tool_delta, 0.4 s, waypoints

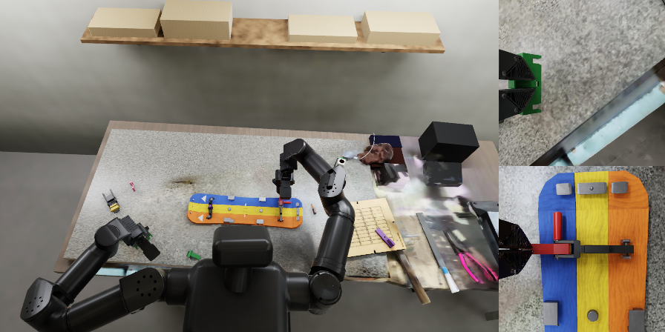R 153 1294 662, -1 100 0, -100 -1 6, 0. L -465 1280 421, -16 97 17, -70 1 -72, 10. Camera 1344, 0 85 53, 100 0 0

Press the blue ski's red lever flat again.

R501499506501501499500 L500500500500501500490
